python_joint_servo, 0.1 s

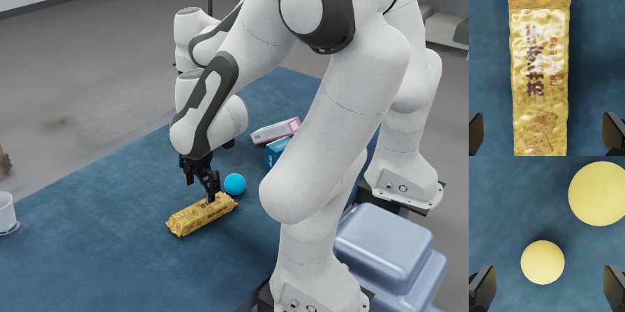R joints 7 28 11 -107 -6 136 109, 610 -51 113, 1 2 -100, -74 67 0, 76. L joints -4 -16 -1 -169 0 154 53, 328 223 101, 1 0 -100, -98 22 0, 85. Camera -287 849 836, 51 -63 -58, -78 -62 0
right.servo_j([0.128, 0.486, 0.197, -1.874, -0.107, 2.366, 1.902])
right.gripper.move(0.076)
left.servo_j([-0.071, -0.274, -0.018, -2.951, -0.003, 2.682, 0.919])
left.gripper.move(0.085)

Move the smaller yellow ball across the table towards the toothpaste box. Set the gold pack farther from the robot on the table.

right.servo_j([0.166, 0.591, 0.170, -1.733, -0.127, 2.310, 1.973])
left.servo_j([-0.076, -0.271, -0.019, -2.953, -0.009, 2.687, 0.923])
